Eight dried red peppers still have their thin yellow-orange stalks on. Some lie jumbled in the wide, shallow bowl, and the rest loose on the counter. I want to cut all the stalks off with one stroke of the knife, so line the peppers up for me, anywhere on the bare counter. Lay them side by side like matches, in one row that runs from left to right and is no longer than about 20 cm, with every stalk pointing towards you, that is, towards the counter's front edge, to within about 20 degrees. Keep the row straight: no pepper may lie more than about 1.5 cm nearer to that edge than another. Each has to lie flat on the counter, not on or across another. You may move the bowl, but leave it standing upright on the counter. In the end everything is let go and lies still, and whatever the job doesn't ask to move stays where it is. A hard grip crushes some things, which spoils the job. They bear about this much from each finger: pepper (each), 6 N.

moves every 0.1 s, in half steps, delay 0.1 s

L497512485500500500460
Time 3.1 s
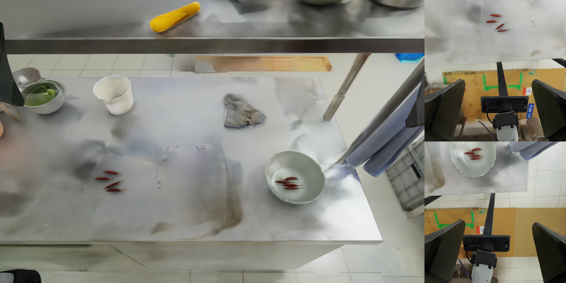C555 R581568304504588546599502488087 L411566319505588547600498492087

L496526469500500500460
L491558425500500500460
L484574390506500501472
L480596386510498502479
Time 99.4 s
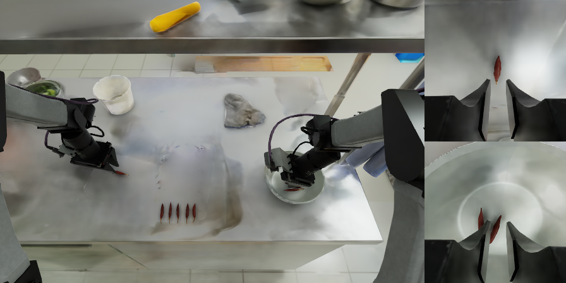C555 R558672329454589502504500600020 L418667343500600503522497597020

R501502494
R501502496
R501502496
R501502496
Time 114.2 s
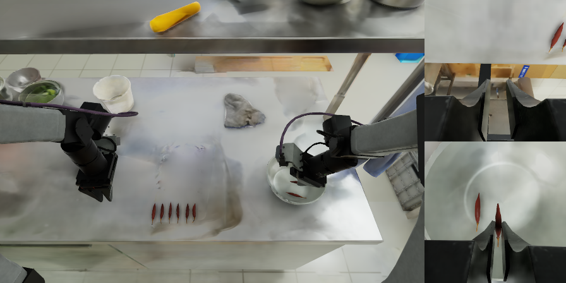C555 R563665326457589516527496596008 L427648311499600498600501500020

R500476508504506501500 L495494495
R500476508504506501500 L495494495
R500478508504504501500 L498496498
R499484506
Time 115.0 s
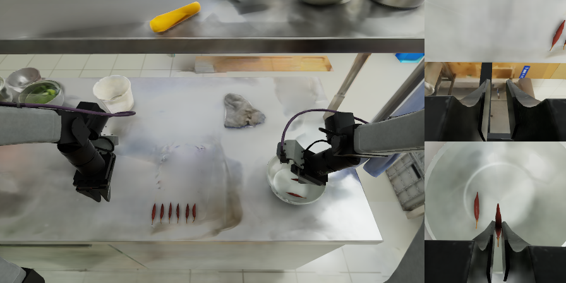C555 R563662327457588518529495596008 L426647310499600499600500499020

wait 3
R498490502
R496480501502502500500
R474454497500512500500
R454430495502524500500
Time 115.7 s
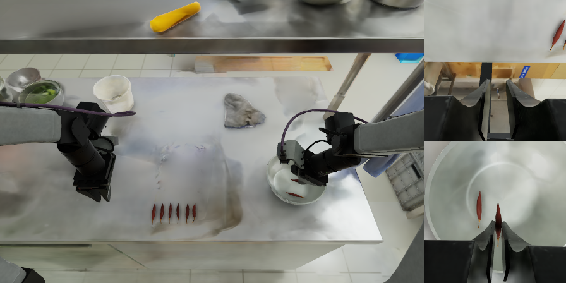C555 R563661326457588518530496595008 L426647310499600499600501499020

R412428482498544502500
R386442470494562501500
R366472466492582500500
R360490475494596501500
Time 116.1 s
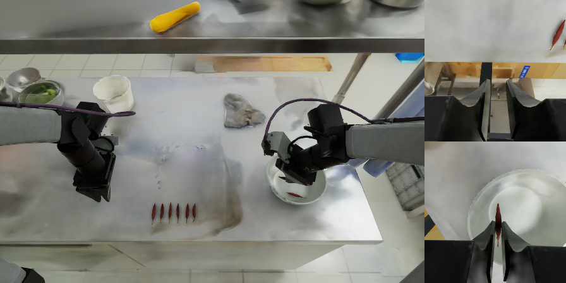C555 R547650321459588522544498590008 L426647310499600499600501499020

R360498488500608502500
R361496500505614503500
R360494506509618504500
R357494510511620504500
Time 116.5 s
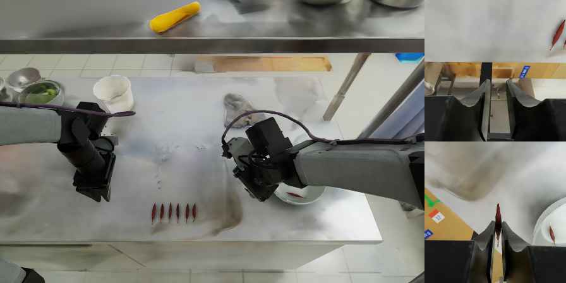C555 R521650311471591529574503567008 L426647310499600499600501499020

R360502516513616505500
R369512510511612504500
R409544506508596500500
R438572506507580497500
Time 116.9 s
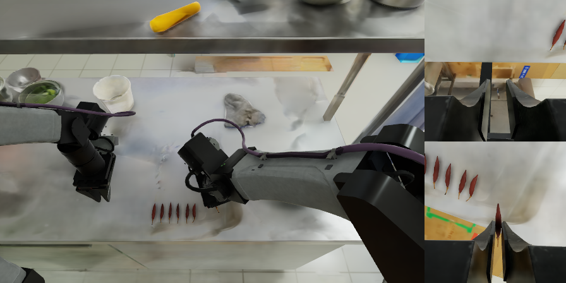C555 R494650308484590541596505527008 L426647310499600499600501499020

R477594512507558495500
R498602518509538496500
R503580525513524497500
R496558530516514499500
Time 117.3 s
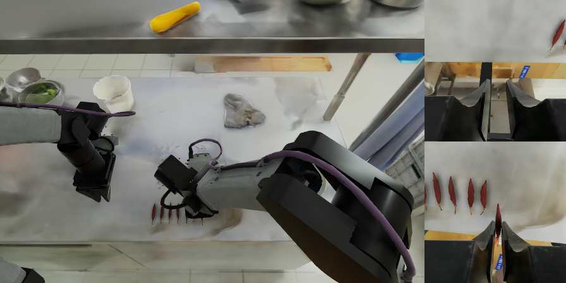C555 R489663305497592540600502503008 L426647310499600499600501499020

R496536530516510501500
R498524528515508499500
R503520525513506498500
R506520522511506496500
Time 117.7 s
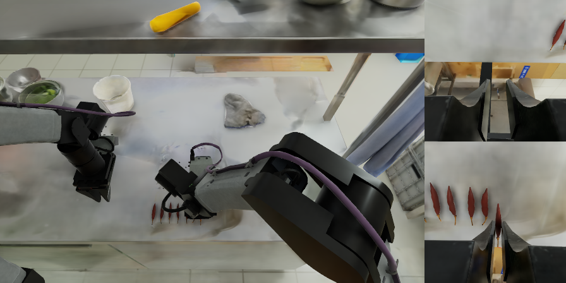C555 R488666307497591542600504500008 L426647310499600499600501499020

R506520520511504496500
R507522518511504494500
R507518516509504496500
R506510511507504497500
